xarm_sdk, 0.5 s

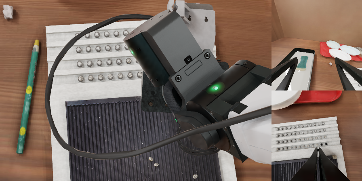R 264 -92 51, 51 1 -86, -1 -100 -2, 5. L 243 265 178, 100 5 -9, 6 -99 11, 95. Camera 4 8 730, 33 -7 -94, 1 -100 7
right.set_servo_cartesian([264.4, -92.1, 50.9, -178.5, -30.7, -1.3])
right.set_gripper_position(42)
left.set_servo_cartesian([243.3, 264.9, 177.7, 127.2, -81.8, 55.7])
left.set_gripper_position(850)

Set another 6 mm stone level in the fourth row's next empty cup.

right.set_servo_cartesian([274.2, -101.6, 39.4, -179.8, -35.0, -2.8])
right.set_gripper_position(17)
left.set_servo_cartesian([243.3, 265.0, 177.8, 126.8, -81.8, 56.1])
